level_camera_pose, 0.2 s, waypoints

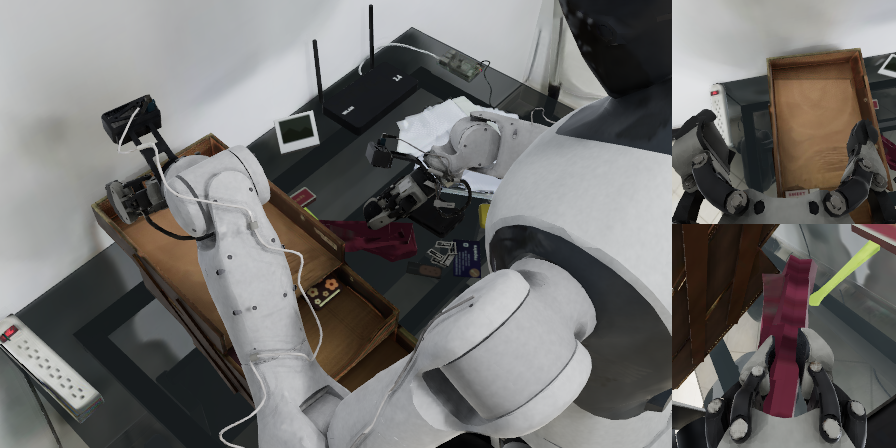R 68 1080 878, -78 50 -38, -12 48 87, 21. L -257 780 710, -50 60 62, 78 1 62, 120. Camera 1137, 0 78 63, 100 0 0
R517770470422550462488548587021 L436695428450560562578501562120

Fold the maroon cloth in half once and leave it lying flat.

R517770471422546458489555583020
